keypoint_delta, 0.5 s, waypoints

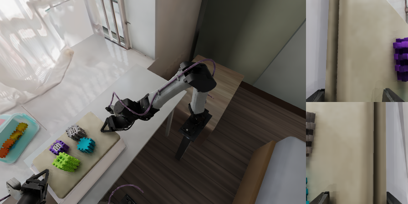R -222 713 312, -82 53 -21, 41 81 42, 38. L -434 711 108, -1 50 86, 29 -82 48, 40. Camera 861, 0 83 55, 100 0 0

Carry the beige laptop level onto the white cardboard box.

R501503499515533521485471489 L483488481499509496499500499
